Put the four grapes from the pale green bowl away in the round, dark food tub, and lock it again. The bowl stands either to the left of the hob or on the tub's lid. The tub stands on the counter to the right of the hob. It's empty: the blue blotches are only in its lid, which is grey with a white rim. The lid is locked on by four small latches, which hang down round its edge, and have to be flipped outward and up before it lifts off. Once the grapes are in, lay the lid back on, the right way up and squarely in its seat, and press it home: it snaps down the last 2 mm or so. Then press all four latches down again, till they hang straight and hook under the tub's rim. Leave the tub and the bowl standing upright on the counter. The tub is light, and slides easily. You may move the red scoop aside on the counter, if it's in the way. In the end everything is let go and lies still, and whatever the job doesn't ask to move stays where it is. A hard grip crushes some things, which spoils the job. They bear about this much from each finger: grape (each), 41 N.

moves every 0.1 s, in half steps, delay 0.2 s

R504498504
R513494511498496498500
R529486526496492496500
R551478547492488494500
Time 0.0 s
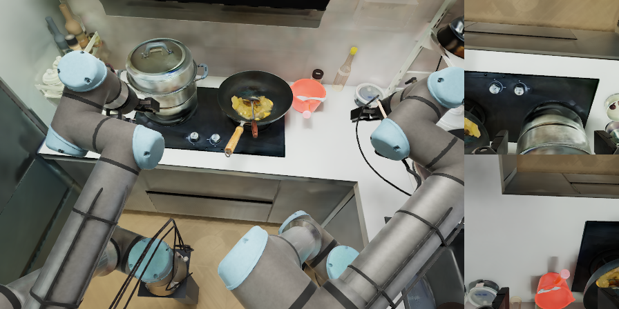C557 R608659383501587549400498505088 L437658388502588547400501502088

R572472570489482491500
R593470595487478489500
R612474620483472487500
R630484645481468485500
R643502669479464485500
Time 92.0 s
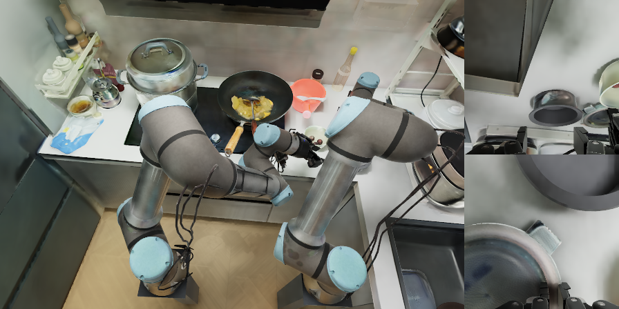C557 R635757448500600500406500465013 L594723393577561516480500598052

R498508498498500500521 L476474495500498500506
R498506498498500500521 L476474495500500500509
R498504498500500500521 L476474495500500500507
R498490500500500500512 L474474495500500500510
R498478500 L474474495500500500507
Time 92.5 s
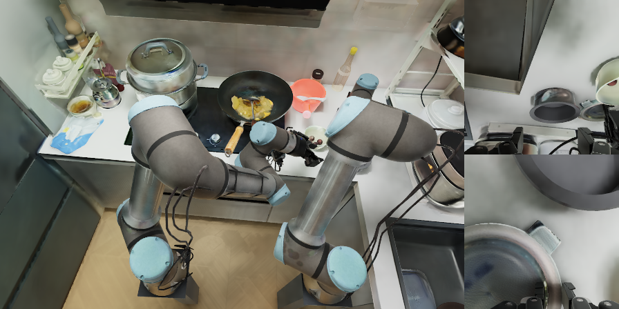C557 R635758448500600500406500465028 L590719392577561516480500598061

R500466500 L474474495500500502510
R500454500 L474474493500500502507
R500448502 L474474493500500500509
R500446502 L474474493500500500507
R500446502 L474474495500500500510
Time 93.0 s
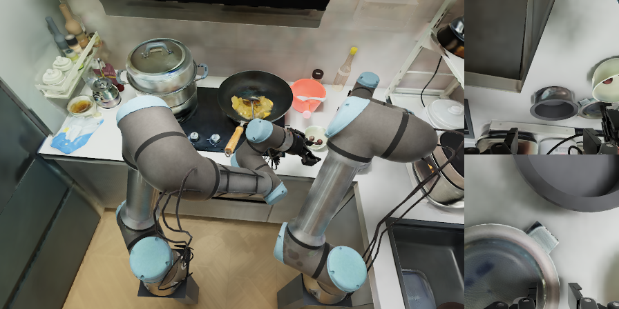C557 R635755448500600499406499465034 L587715391577562516480500598070

R500448502 L474474495500500500507
R502448502 L474474495500500500510
R502448502 L474474495500500500508
R502446500 L474474493500500500509
R500446500 L474474493500500500507
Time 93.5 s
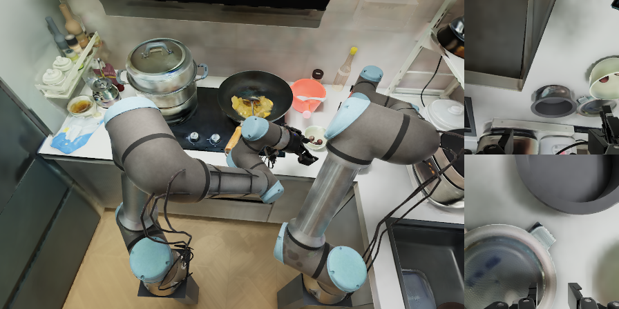C557 R635748448500600499406499465034 L583712390577562516480500598079

R500458500 L480480495500500500506
R500468500 L486486497
R502480502 L492492498
R502486502 L494494498
R502490502 L496498500
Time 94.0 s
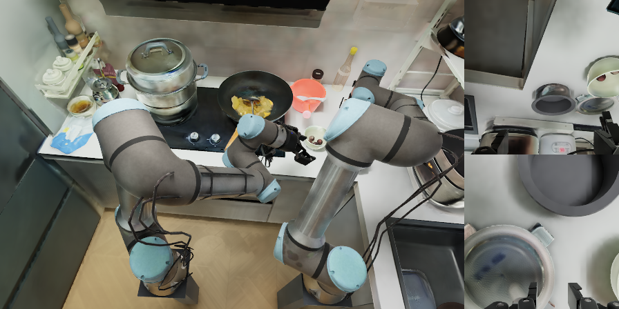C557 R635742448500600499406499465034 L580708390577562516480500598087

R502492500
R500494500
hold
hold
hold
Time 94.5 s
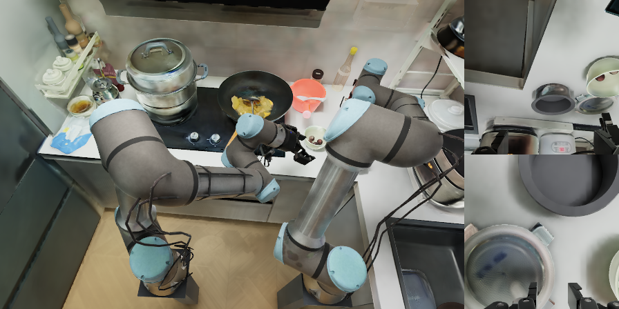C557 R635741448500600500406500465034 L579708390577562516480500598087

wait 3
R498504500498502500500
R494506502492506504500
R486508505482512507500
R474508507473520511500
R462508506461526516500
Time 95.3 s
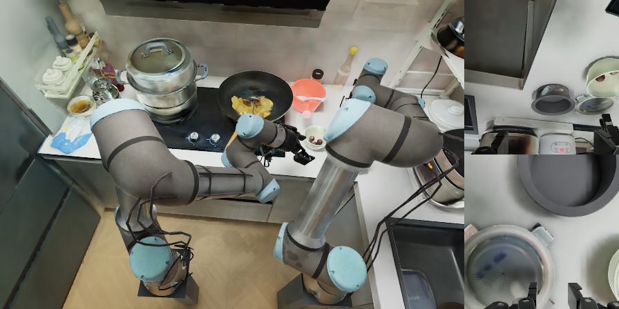C557 R635741448499600499406499466034 L579708390577562516480500598087

R454504502453532517500
R446498497447534517500
R441492491443536515500
R439484485443536511500
R443480483444532509500
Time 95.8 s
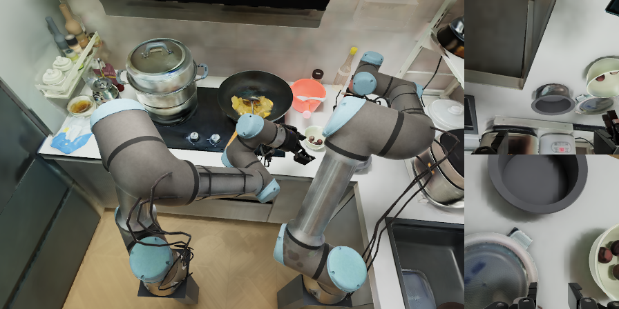C557 R629742448490597480403486481034 L579708390577562516480500598087

R449480483452526505500
R461482486464520504500
R473488489476512501500
R484494495486508501500
R492498496492504500500
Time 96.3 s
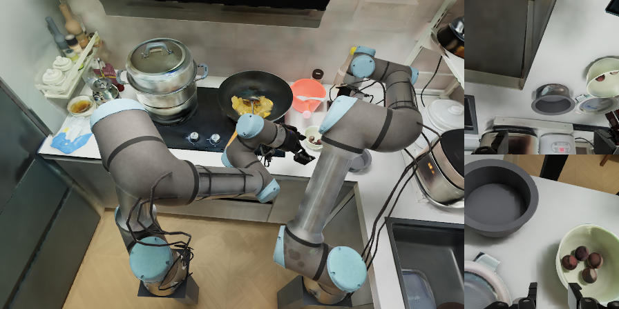C557 R622739446481588457402479501034 L579708390577562516480500598087

R496500498
hold
hold
hold
hold
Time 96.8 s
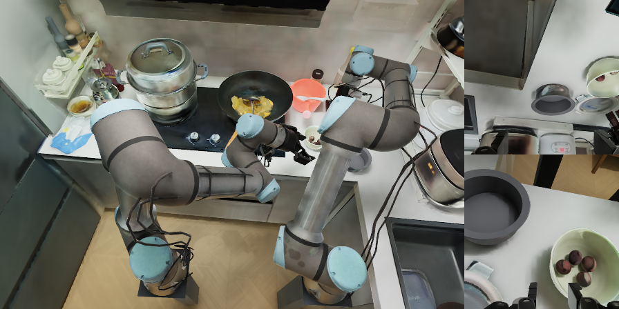C557 R620738445480586454402479504034 L579708390577562516480500598087

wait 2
R498506492
R495514484
R493522474
R490524468
R490526466
R490524468
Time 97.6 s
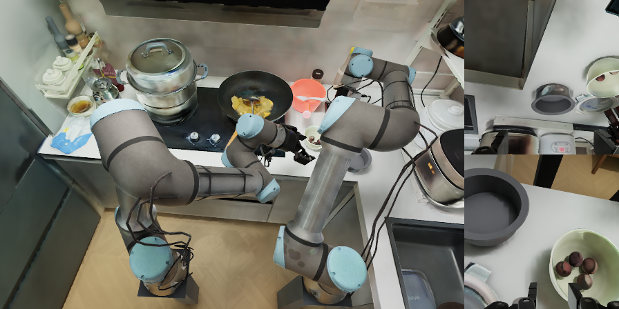C557 R620740444479586453402479504034 L579708390577562516480500598087

R492524468
R492526468
R492528470
R492532470
R493534472
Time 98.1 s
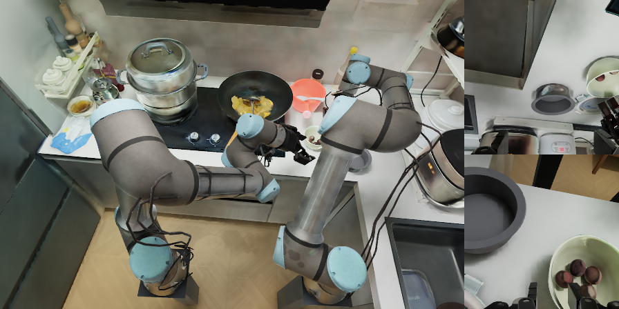C557 R618744439479586453402479504034 L579708390577562516480500598087

R493536474
R495528480
R495524484
R497522486
R497514490
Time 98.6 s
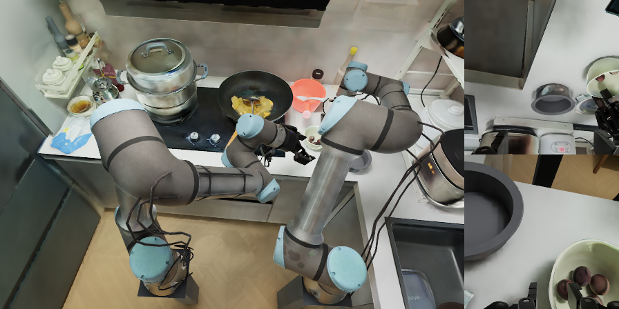C557 R616750435479586453402479504034 L579708390577562516480500598087

R500508492
R500504496500500500466
R502500496500500500466
R502498498500500500466
hold
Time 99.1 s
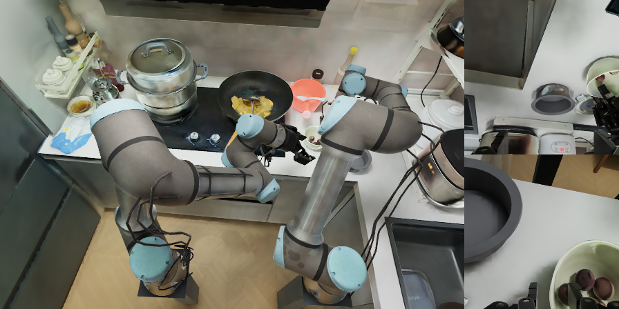C557 R616752434479586453402479504034 L579708390577562516480500598087

R502498500502500500482
R502498500502500500495
R502486500502500500495
R500476500500500500495
R500464500
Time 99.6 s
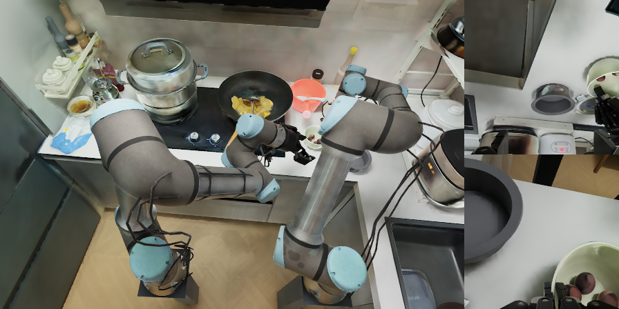C557 R616752434479586454402479504005 L579708390577562516480500598087

R498458500
R500452502
R500452502
R500450500
R500456500
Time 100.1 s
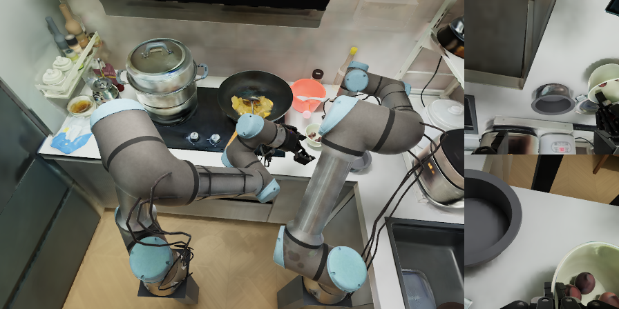C557 R616747434479586454402479504005 L579708390577562516480500598087

R500468500
R500478500
R500488502
R498494502
hold
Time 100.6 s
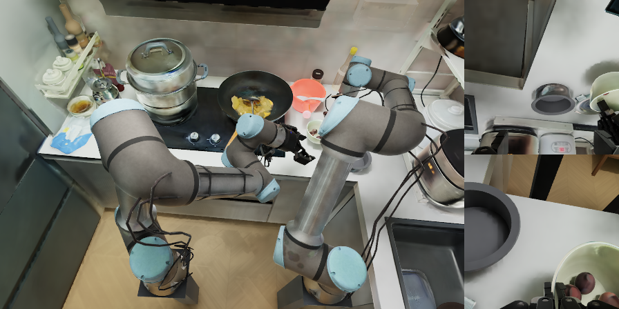C557 R616741434479586454402479504005 L579708390577562516480500598087

hold
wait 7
R512498495502500498495
R524492493504498496495
R533488488504498496495
R541482488506498494495
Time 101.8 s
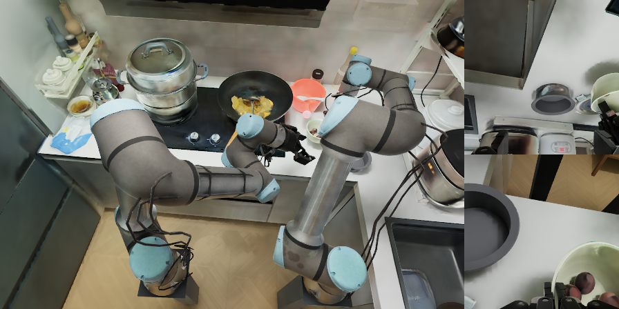C557 R616741434480586454402479504005 L579708390577562516480500598087

R545480486506498494495
R545480486506498494495
R547480485506498494495
R547480485506498494495
R539484488506498496495
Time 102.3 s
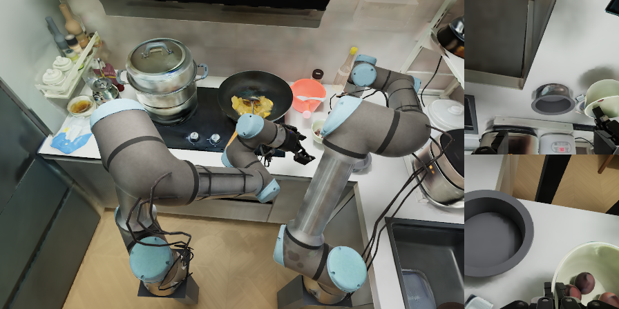C557 R622739432482588455402482502005 L579708390577562516480500598087

R540484490506498494495
R539484488506498494495
R541482488510498491495
R543482486511498489495
R545482486513498487495
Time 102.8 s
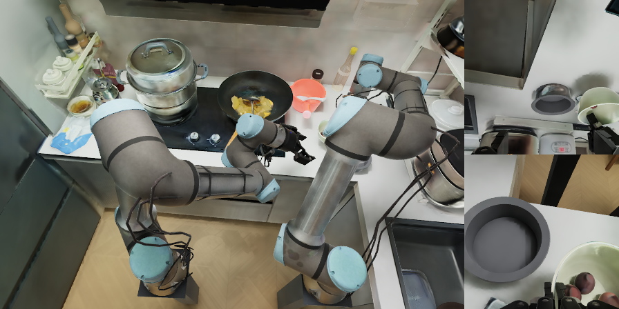C557 R628737430485589458401484501005 L579708390577562516480500598087

R547482485515498485495
R549484485517498483495
R549484485517498483495
R549484485519498481495
R541484486515498483495
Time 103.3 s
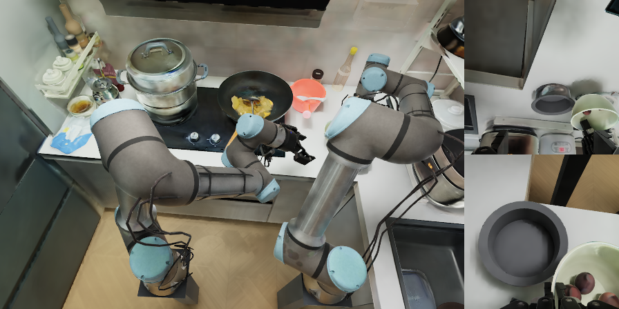C557 R634735428492593464400491499005 L579708390577562516480500598087

R541484486517498483495
R541484484517498481495
R543484484521498481495
R545484482523498479495
R545484480525498477495
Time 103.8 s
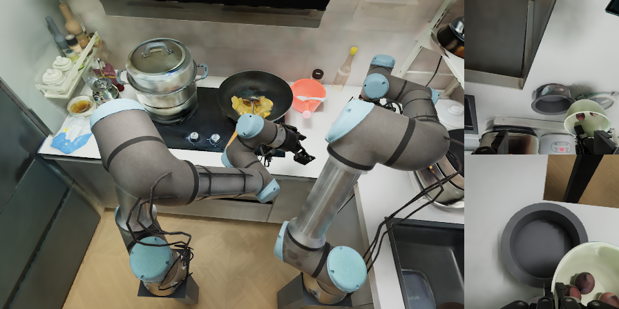C557 R641733426501596472400500497005 L579708390577562516480500598087

R547484479527498475495
R547484478527498473495
R541484480525498475495
R541484478527498475495
R539484478527498473495
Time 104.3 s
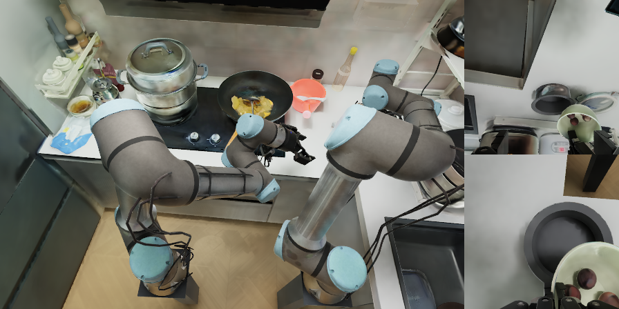C557 R647731423513598484401512497005 L579708390577562516480500598087

R539486474530496470495
R539486472534496468495
R538488468538496464495
R536488464542498460495
R526490471534498468495
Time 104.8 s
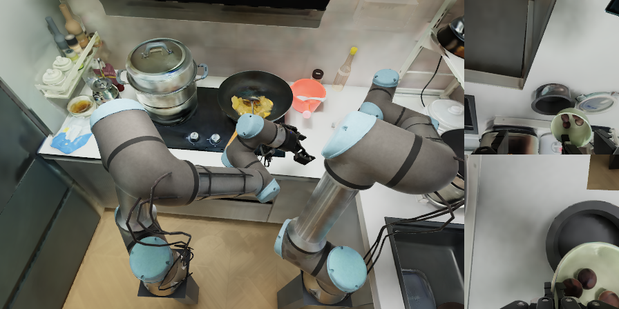C557 R653729420527596499404527498005 L579708390577562516480500598087

R518492469536500466495
R512494467538500466495
R506498466542500462495
R500500464546500458495
R490504462546500458495
